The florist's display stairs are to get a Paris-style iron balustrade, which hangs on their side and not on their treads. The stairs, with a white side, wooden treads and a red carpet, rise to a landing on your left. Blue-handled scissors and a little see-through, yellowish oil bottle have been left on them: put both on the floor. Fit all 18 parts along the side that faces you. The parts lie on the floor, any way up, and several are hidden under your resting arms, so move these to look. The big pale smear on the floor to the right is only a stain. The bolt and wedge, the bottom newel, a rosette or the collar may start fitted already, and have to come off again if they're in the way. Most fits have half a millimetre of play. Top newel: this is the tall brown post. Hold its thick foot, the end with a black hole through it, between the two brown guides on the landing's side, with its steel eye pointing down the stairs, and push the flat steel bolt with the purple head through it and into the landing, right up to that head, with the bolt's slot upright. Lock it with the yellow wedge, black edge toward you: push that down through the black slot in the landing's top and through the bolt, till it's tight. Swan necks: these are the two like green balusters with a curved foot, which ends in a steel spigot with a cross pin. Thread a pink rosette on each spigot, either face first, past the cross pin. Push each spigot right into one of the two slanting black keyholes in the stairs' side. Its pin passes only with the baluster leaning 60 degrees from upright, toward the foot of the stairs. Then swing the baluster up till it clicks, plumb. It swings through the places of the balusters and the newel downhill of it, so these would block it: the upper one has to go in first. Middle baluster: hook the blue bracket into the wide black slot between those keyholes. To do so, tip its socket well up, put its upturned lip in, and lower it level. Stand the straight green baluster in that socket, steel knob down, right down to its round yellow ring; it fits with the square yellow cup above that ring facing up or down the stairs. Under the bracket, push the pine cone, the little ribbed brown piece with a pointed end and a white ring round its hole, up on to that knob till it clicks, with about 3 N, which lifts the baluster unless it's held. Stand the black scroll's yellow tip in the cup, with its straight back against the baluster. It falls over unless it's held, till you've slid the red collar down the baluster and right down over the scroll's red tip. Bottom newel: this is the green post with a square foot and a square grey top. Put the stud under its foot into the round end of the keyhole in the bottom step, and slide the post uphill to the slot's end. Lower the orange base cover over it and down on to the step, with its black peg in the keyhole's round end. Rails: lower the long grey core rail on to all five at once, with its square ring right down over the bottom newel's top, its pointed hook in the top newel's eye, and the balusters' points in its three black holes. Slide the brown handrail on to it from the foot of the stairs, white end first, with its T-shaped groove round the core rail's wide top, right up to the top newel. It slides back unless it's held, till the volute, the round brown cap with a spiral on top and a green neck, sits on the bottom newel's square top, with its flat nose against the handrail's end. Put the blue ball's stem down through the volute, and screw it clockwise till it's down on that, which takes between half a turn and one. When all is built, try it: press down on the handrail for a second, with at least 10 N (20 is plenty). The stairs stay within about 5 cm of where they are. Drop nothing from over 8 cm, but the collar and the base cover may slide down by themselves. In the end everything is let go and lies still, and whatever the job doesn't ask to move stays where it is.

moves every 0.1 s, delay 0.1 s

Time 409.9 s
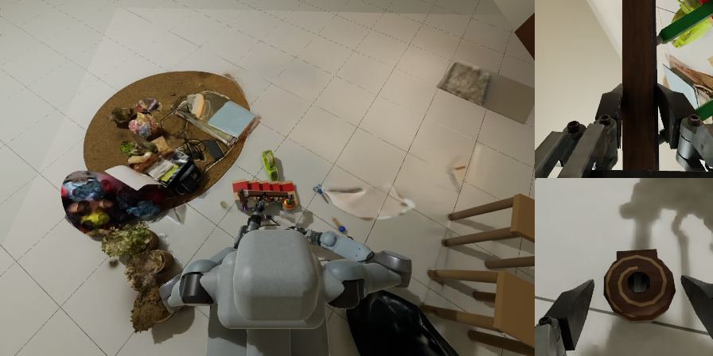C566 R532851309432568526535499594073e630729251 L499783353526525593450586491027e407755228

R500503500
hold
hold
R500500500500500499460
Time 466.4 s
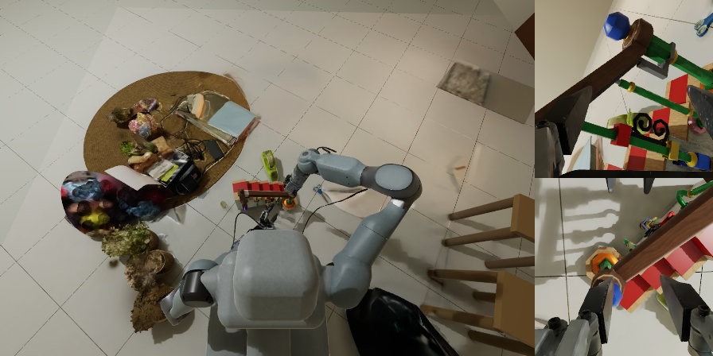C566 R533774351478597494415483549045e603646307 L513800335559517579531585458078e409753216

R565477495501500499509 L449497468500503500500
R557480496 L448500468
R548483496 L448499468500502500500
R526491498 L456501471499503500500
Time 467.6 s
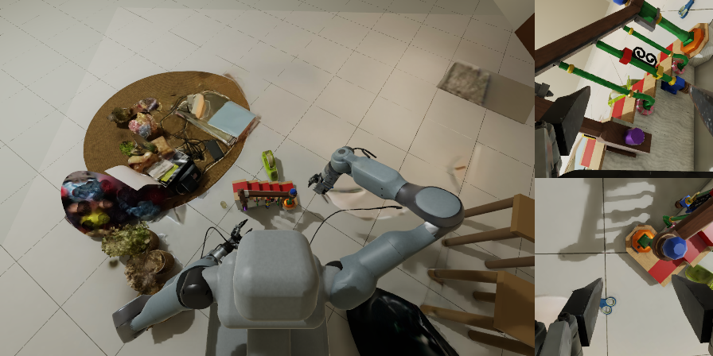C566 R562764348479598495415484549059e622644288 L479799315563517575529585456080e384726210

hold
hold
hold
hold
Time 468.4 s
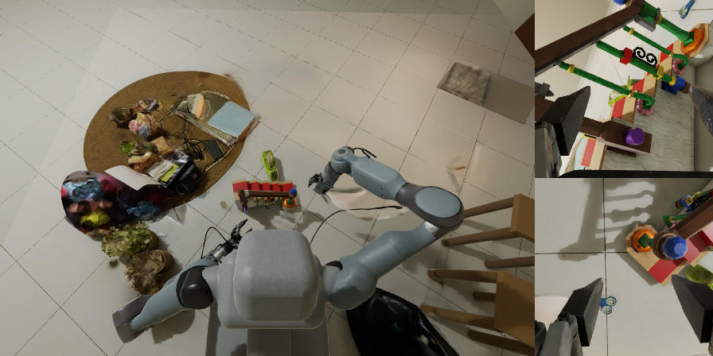C566 R562764348479598495415484549059e622644288 L479799315563517575529585456080e384725210

done
